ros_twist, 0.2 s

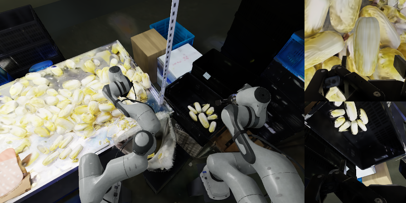R 344 -426 371, 45 1 -90, 2 100 2, 87. L 604 269 162, 7 13 -99, -89 45 0, 80. Camera -149 42 1242, 53 -3 -84, -9 -100 -3

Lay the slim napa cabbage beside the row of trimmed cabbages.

right_twist: {linear: {x: 0.000, y: 0.000, z: 0.000}, angular: {x: 0.00, y: 0.00, z: 0.00}}
right_gripper: {position: 0.087}
left_twist: {linear: {x: -0.004, y: -0.005, z: -0.118}, angular: {x: -0.01, y: 0.02, z: -0.03}}
left_gripper: {position: 0.081}
